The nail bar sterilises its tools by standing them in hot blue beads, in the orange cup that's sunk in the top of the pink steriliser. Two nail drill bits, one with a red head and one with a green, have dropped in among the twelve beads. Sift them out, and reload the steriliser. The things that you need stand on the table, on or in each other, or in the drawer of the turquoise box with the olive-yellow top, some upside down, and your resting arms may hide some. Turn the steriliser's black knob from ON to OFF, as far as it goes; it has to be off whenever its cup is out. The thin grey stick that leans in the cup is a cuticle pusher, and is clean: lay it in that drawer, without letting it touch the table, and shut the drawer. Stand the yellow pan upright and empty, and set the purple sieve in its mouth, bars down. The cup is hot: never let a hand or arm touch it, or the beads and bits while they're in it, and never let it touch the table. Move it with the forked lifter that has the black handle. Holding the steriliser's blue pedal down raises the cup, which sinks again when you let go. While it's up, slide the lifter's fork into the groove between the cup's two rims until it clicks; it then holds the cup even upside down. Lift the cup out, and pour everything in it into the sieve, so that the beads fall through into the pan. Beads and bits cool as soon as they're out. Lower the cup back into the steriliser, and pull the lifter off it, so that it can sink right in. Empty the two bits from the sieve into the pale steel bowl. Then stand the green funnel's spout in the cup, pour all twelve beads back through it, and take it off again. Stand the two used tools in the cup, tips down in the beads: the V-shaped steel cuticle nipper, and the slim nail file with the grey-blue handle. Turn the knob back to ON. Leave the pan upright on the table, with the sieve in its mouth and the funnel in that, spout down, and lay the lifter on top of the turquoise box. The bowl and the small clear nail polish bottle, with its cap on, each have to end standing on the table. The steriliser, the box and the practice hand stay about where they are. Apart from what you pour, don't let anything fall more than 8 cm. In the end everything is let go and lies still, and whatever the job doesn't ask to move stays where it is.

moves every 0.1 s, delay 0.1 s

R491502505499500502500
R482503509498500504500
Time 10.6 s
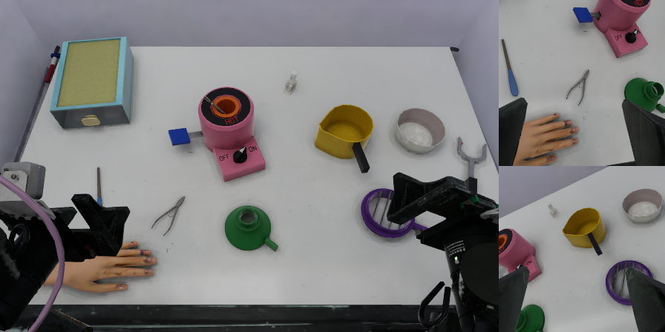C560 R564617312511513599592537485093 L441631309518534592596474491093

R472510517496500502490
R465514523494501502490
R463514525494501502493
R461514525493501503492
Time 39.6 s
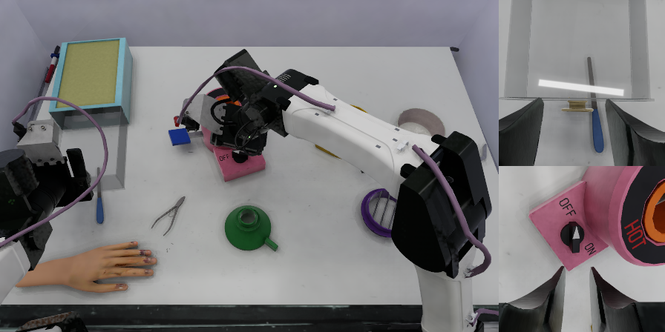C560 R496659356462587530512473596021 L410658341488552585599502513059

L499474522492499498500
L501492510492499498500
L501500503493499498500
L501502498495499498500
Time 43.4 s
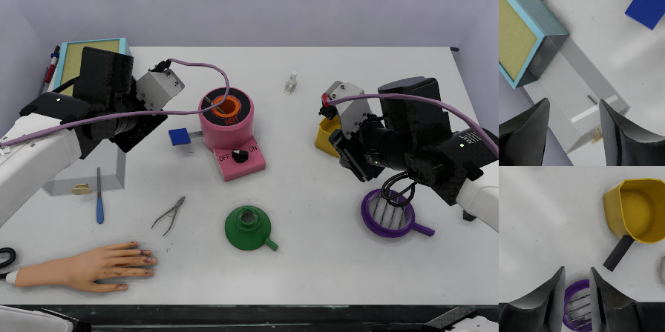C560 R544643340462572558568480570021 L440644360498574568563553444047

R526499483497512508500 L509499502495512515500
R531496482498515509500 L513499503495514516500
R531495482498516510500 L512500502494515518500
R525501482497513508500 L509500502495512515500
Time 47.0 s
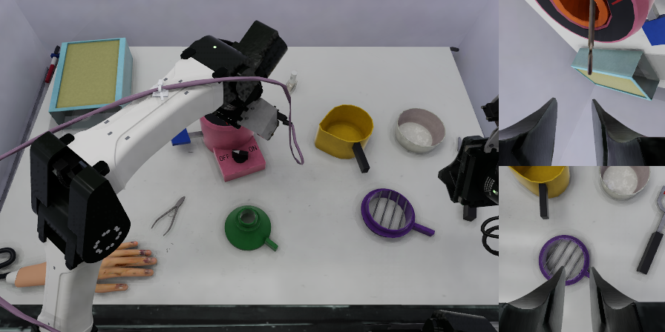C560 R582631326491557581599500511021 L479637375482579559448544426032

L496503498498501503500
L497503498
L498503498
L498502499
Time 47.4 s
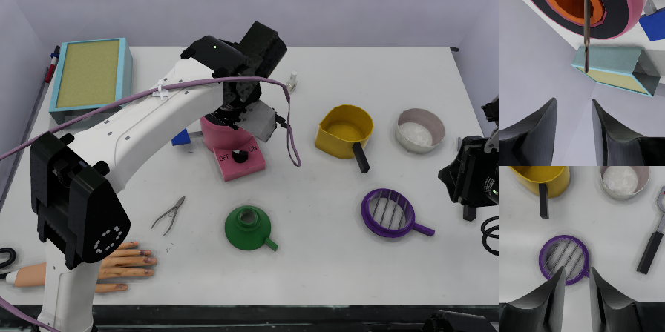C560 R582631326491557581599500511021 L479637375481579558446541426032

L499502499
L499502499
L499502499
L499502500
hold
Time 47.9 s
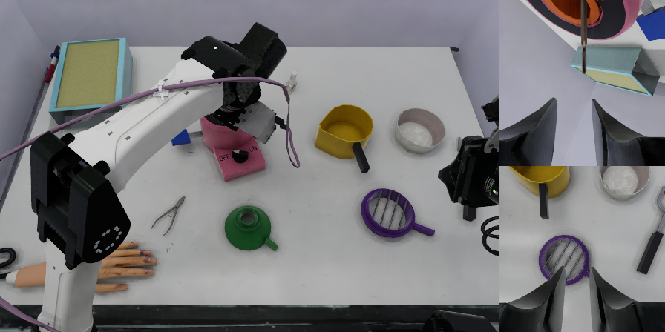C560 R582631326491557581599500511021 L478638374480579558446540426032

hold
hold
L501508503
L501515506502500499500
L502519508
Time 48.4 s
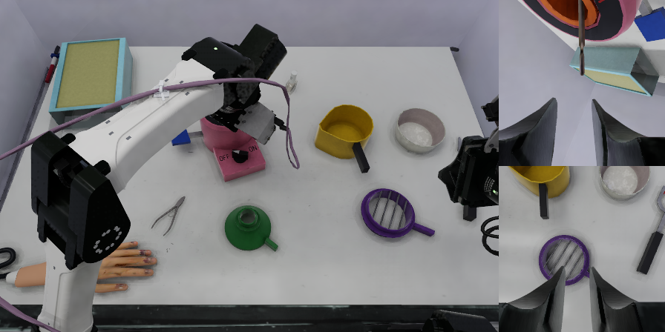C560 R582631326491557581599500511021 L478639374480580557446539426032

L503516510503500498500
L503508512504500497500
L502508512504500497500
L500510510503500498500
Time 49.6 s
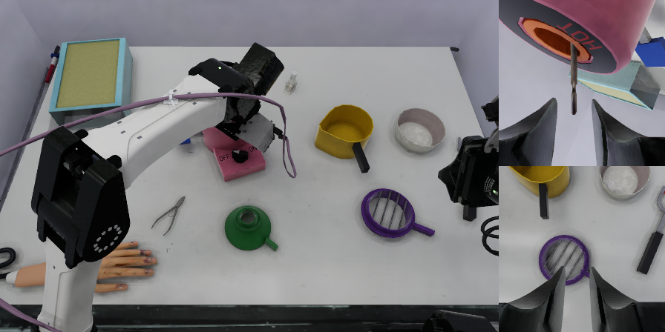C560 R582631326491557581599500511021 L479648377481579559445541427032

L498505506
L498505506
L499504505
L499503503
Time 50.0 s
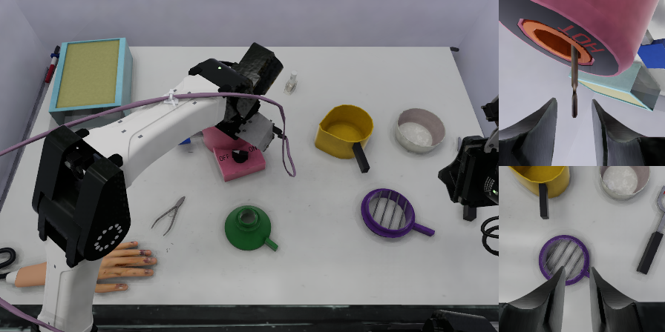C560 R582631326491557581599500511021 L478648378481579559446542427032

hold
hold
hold
hold
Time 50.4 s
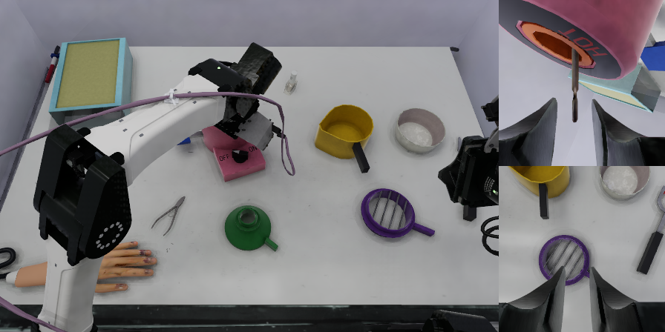C560 R582631326491557581599500511021 L478649378481578559446542427032

hold
L500500499500500500469
L501500499500500500469
L500499499500500500480
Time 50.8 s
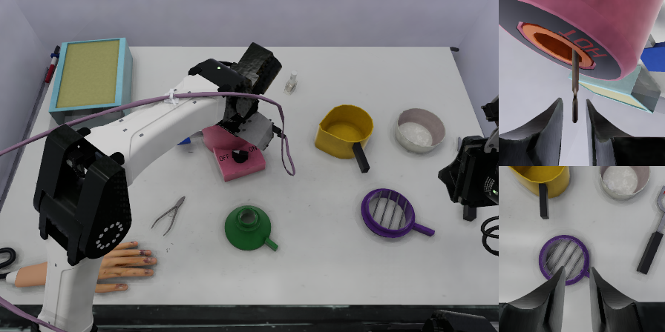C560 R582631326491557581599500511021 L478649378481579559446542427014

L500499499500500500493
L500499499500500500493
L500499499500500500493
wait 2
L500493499
L500488499
L500473499
L500459499
L501448500
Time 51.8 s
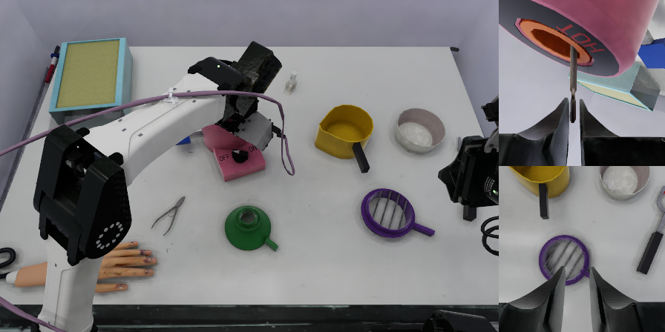C560 R582631326491557581599500511021 L478647378481579558446541427008

L500449498
L499463497
L498474497
L498487496497500501493
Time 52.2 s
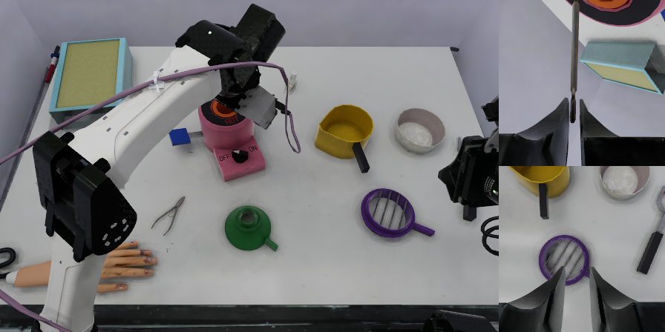C560 R582631326491557581599500511021 L479631379483578561447545428008

L498496496497500502493
L498500497497500501493
hold
hold
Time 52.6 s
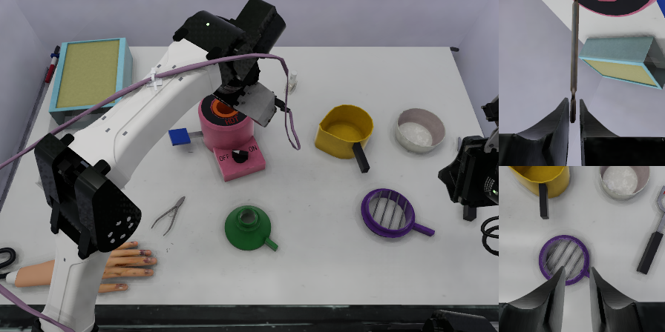C560 R582631326491557581599500511021 L478629378482579559446542427008

L501497501
L500497501
L500498500
hold
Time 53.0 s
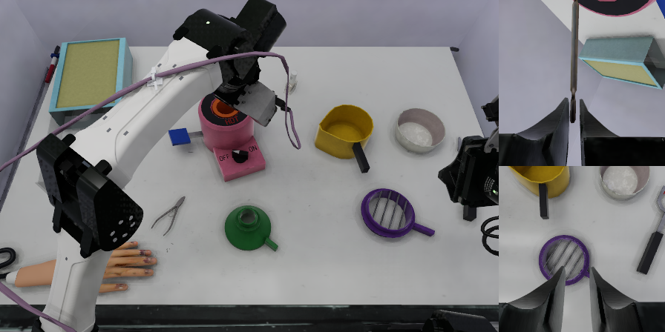C560 R582631326491557581599500511021 L479629378482579558446542427008

hold
hold
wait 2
L498501500502496496493
L496501499503492492493
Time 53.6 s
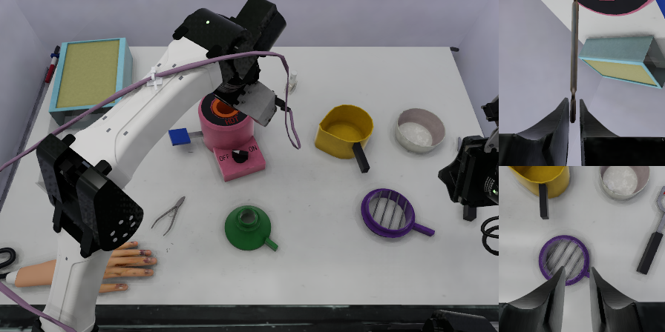C560 R582631326491557581599500511021 L478629378482579558446542427008

L488501497503486488493
L481500494504482485493
L474497492505479483493
L471492490506478481493
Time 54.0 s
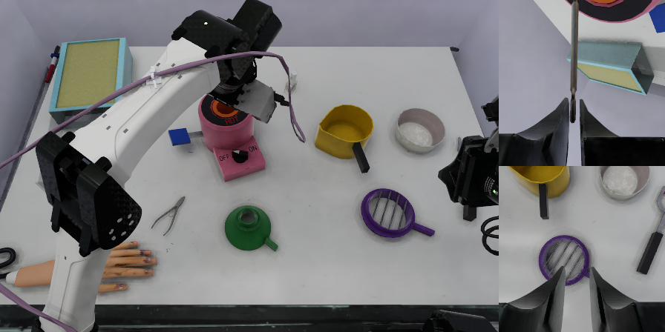C560 R582631326491557581599500511021 L475632377481581556458545421008

L471485489508477479493
L472482490509477478493
L473484489509477478493
L474488490508477478493
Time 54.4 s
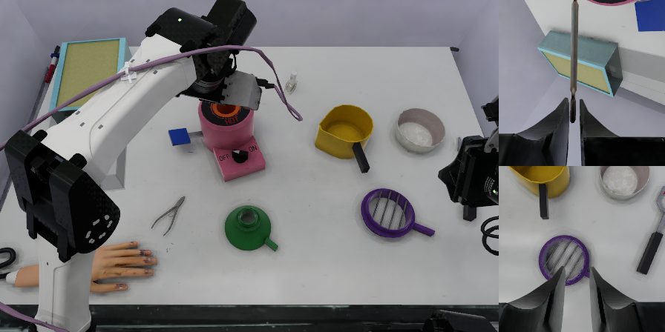C560 R582631326491557581599500511021 L466632375481582554484552416008

L475491490507477479493
L475491490507477479493
L475491490508477479493
L475491489508477479493
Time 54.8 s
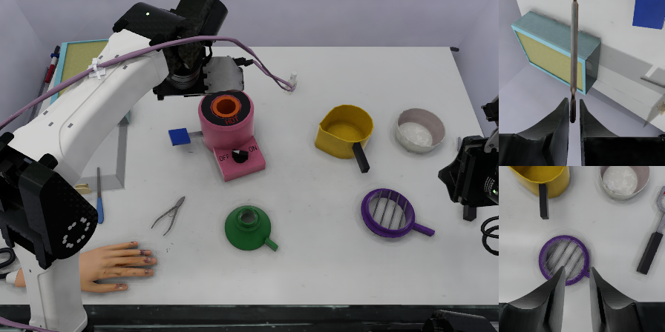C560 R582631326491557581599500511021 L457632373482583553512555417008

L476489489508477479493
L477489490508477479493
L477490491508477479493
L477492490508477479493
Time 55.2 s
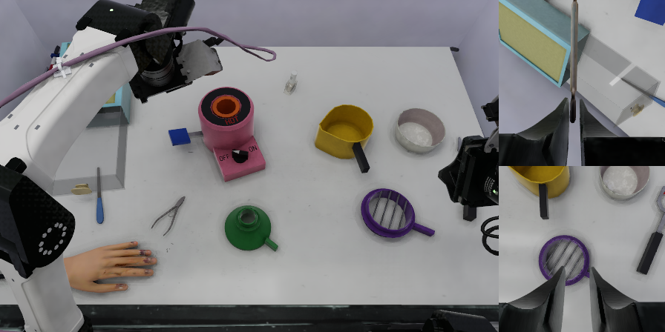C560 R582631326491557581599500511021 L448631370483584552539554425008

L477492490508477479493
L477491490508477479493
L477491491508477479493
L478492492508478480493
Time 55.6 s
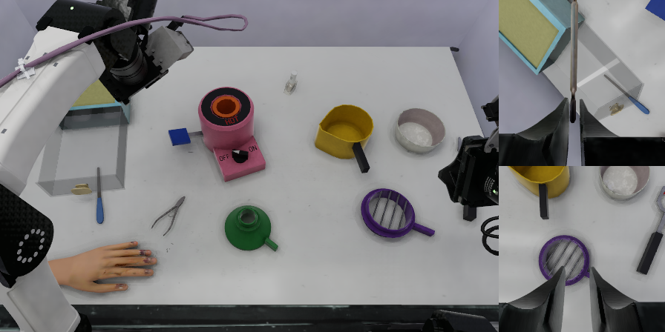C560 R582631326491557581599500511021 L439631367485585551564548440008

L478493492508478480493
L479493492508478480493
L479492492509478480493
L479492492509478480493
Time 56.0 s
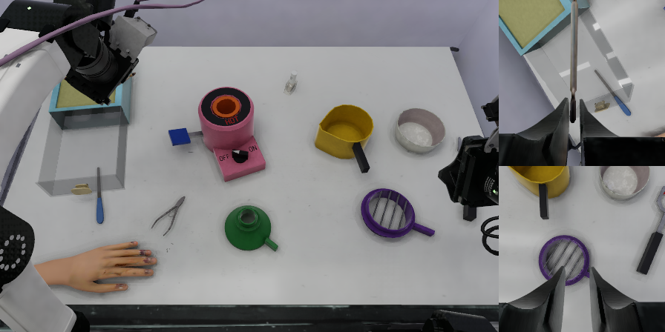C560 R582631326491557581599500511021 L430631365486585551583538459008

L480492492509478480493
L480492493509478480493
L480492494509479480493
L480492495509479481493
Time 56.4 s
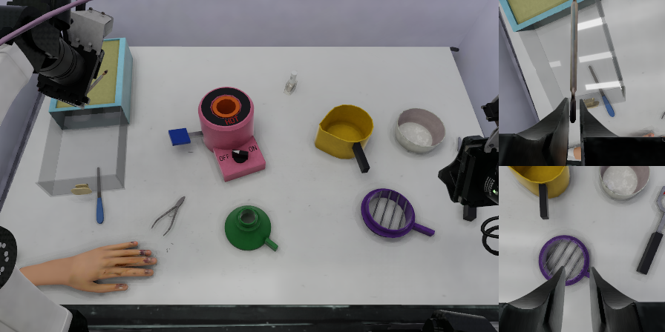C560 R582631326491557581599500511021 L421631362488585551595525481008

L479491499511480482493
L478490503513481483493
L481503500511484486493
L484516497508487489493
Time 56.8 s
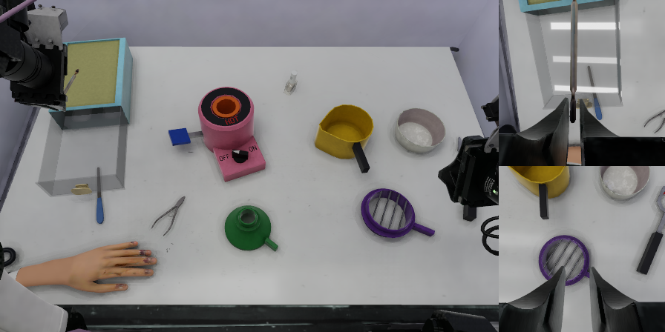C560 R582631326491557581599500511021 L412631360489584553599510504008

L494529496505492492493
L500534499505496495493
L503535503506498497493
L502521506508499498493
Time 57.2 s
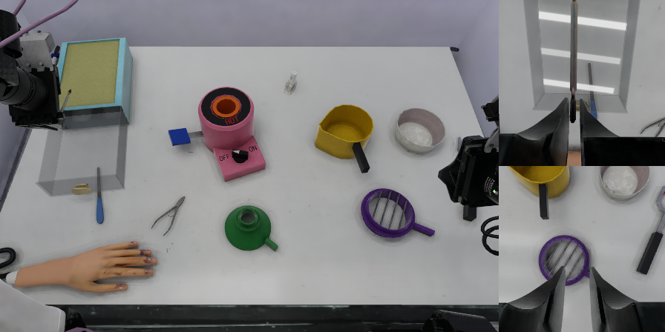C560 R582631326491557581599500511021 L409644357490586550599503514008

L501519509509500499493
L500521511510500499493
L500531509509500500493
L500523507508500500493
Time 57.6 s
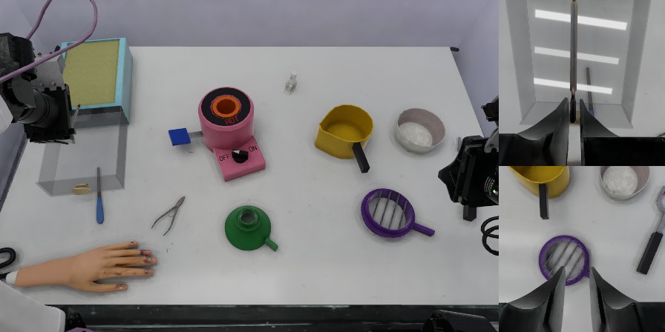C560 R582631326491557581599500511021 L409655356491586550599502514008

L500522510509500500493
L499523512509500500493
L500531510507500500493
L500532508506500499493
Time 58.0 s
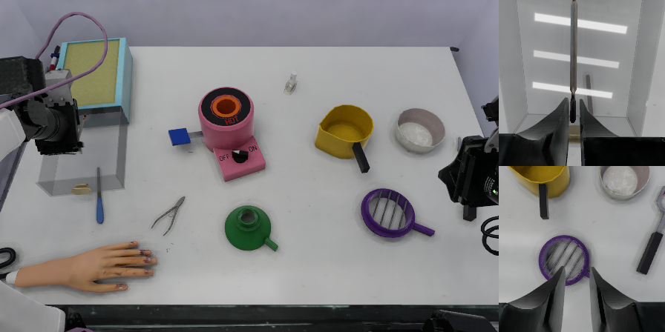C560 R582631326491557581599500511021 L409663356490585552599502515008

L500528509505500499493
L500522508505500499493
L500517508506500500493
L501515506505501500493
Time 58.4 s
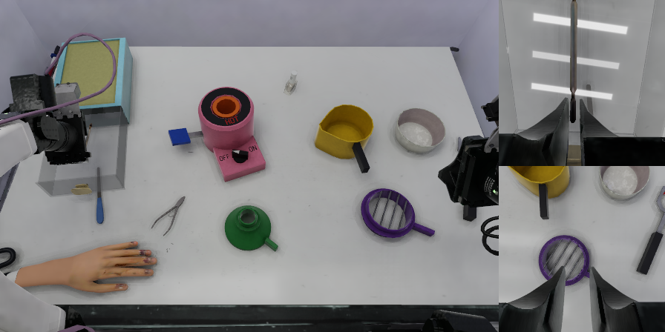C560 R582631326491557581599500511021 L409672357490585553599502515008

L501514504504501499493
L501513504504501499493
L501512503503501499493
L501510502503501500493
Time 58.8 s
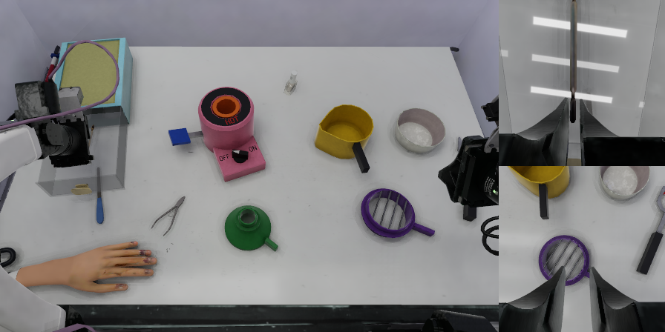C560 R582631326491557581599500511021 L409676358490584554599502515008

L502510502
L502512500
L502511499
L502510498
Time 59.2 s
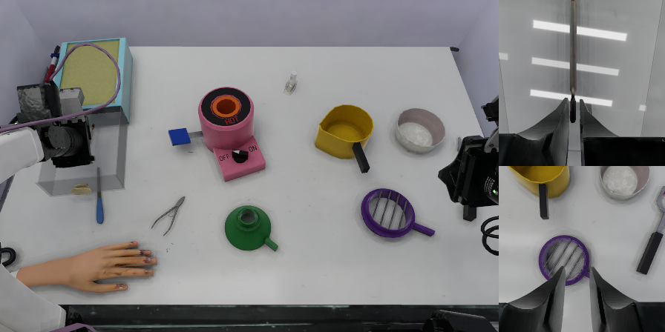C560 R582631326491557581599500511021 L409677359490583556599502515008

L502508497
L502508496
L502506496
L502505496
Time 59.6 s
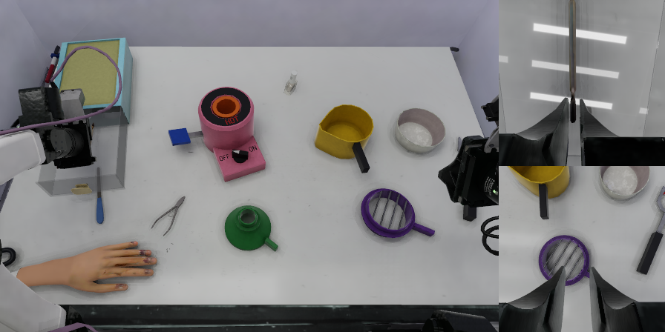C560 R582631326491557581599500511021 L409678359490582557599502515008

L502503496
L502502497
L501501497
L501501498
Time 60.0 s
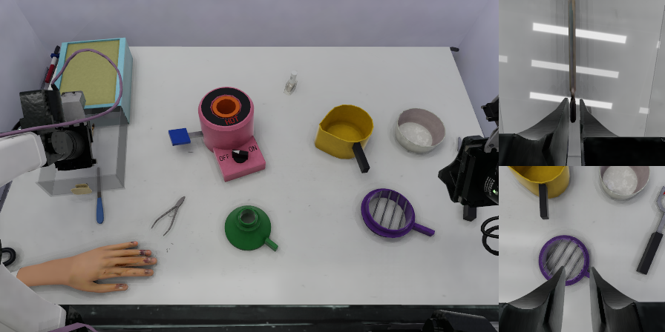C560 R582631326491557581599500511021 L409679359490582557599501515007

L501501498
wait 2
L501500499499500499517
L501500499499500499517
L500500499500500500516
L499499501
L499498502
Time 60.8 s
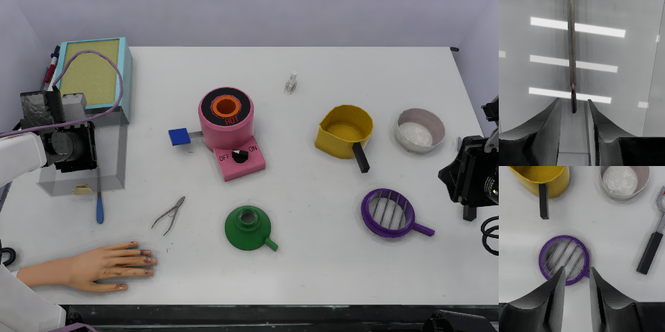C560 R582631326491557581599500511021 L409679358491583555599501514023

L499498502
L499498502
L499490502
L499481501
L500465496
L501448491
L503437476506500501496
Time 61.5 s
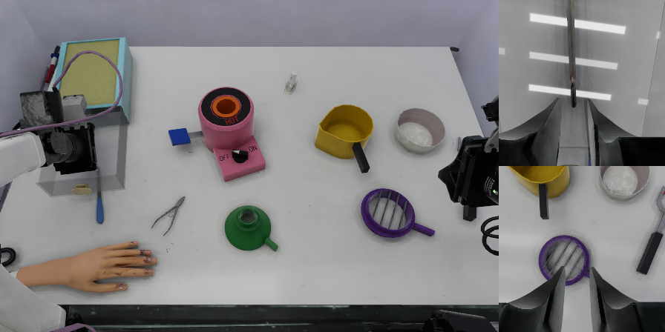C560 R582631326491557581599500511021 L410678355492584553599501514023

L505435463509500501500
L508443449510501501493
L509456440509501500500
L508476443510501501492
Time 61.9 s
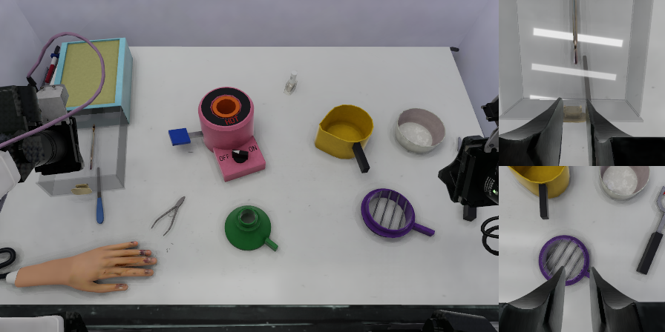C560 R582631326491557581599500511021 L411659345491578562599500514018

L507490448513501501494
L505498459512501502500
L501508477515501502500
L498514493519501503500
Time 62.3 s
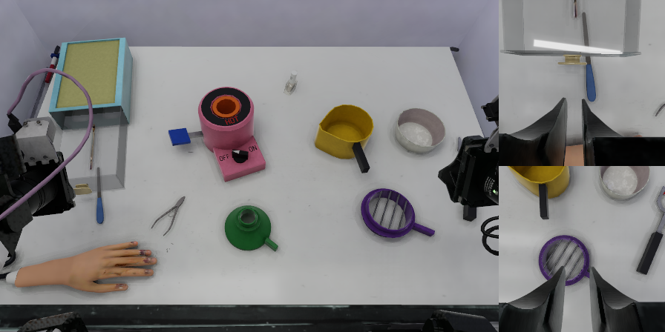C560 R582631326491557581599500511021 L414656327490571570599500514012

L496527506516501503494
L495528518514501503494
L494522531513502503500
L493512531513501503500
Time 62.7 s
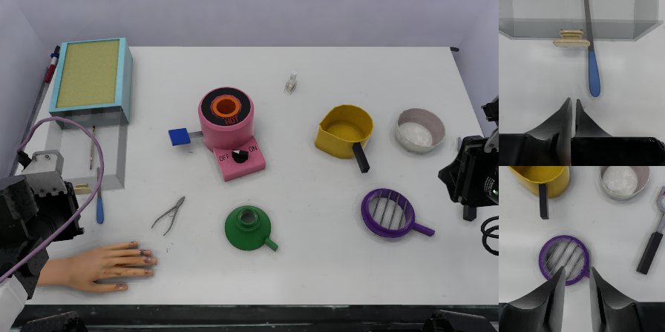C560 R582631326491557581599500511021 L414670323490566575599499513002

L493503535513501503496
L492492540514500504500
L491484548514500503500
L492483550512500503500
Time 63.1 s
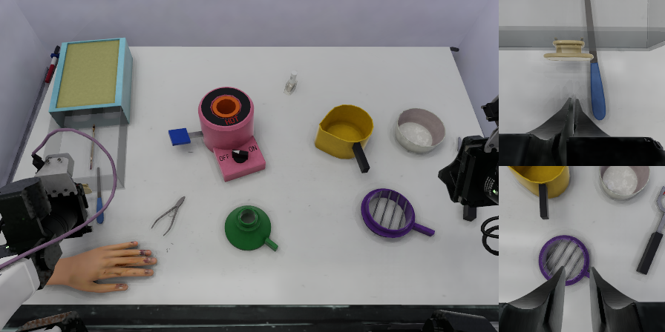C560 R582631326491557581599500511021 L413679328491566575599499513000

L490475558512500503500
L490472565513500503500
L492474554511500503500
L493475554511500503500
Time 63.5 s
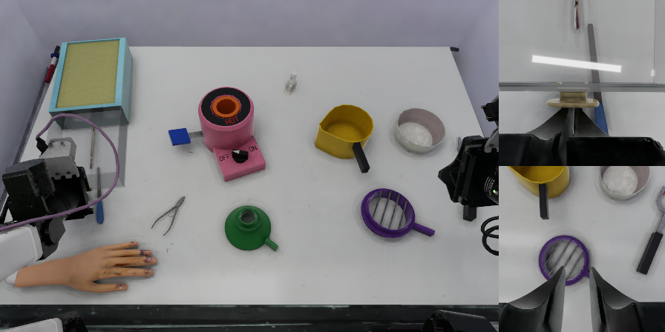C560 R582631326491557581599500511021 L411680339491565575599499513000

L493474557511499503500
L493475551511499503500
L493475555511499502500
L493475556510499502500
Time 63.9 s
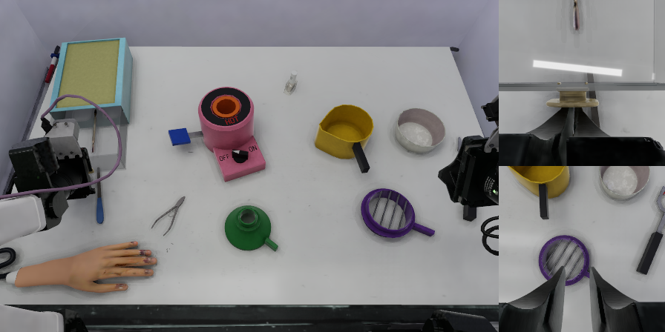C560 R582631326491557581599500511021 L409680350491564576599500512000

L494476550510499502500
L494476554510498502500
L495477551509498501500
L495478548508498501500
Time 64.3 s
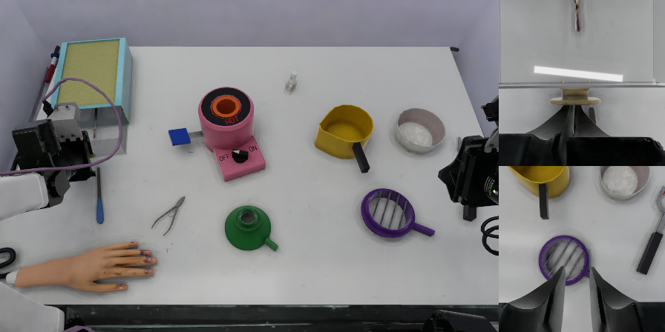C560 R582631326491557581599500511021 L408679360491563577599501512000

L496478546508498501500
L497480539507498501500
L498482537506499501500
L498484533506499501500
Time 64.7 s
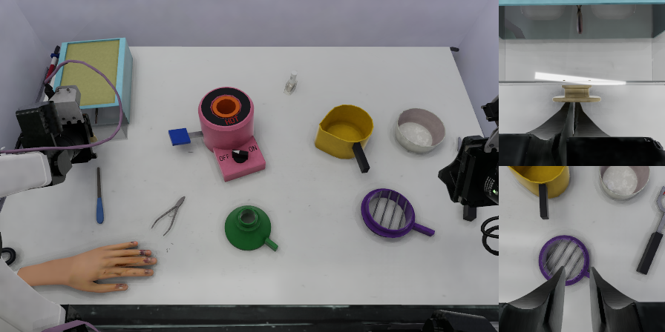C560 R582631326491557581599500511021 L406678370490561578599501512000

L498484529506499500500
L499484524506499500500
L500484522505499500500
L500484522505499500500
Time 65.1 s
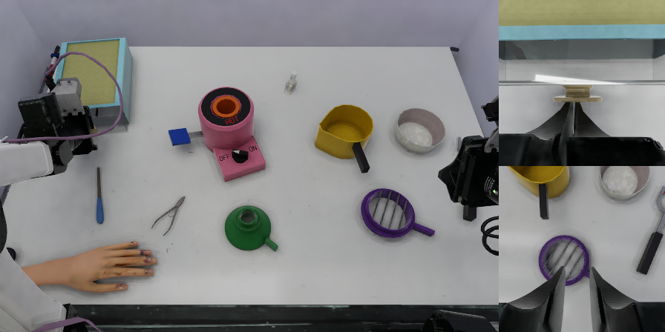C560 R582631326491557581599500511021 L405678375490561579599501512000

L500484523505499500500
L500484524506499500500
L500484524506499500500
L501485521506499500500
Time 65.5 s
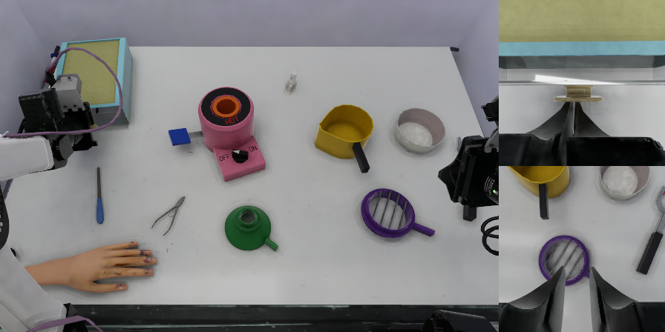C560 R582631326491557581599500511021 L405677378490561579599501512000

L501484518505499500500
L502484516505499500500
L502484515505499501500
L502484515506499501500
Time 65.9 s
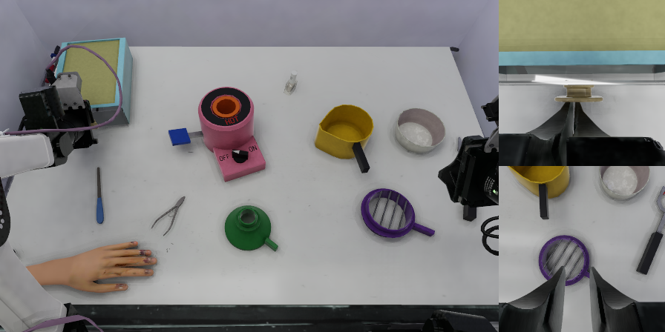C560 R582631326491557581599500511021 L405677379490561579599501512000

L502484515506499501500
L501486514505499500500
L500488511505499500500
L498493506503499500500
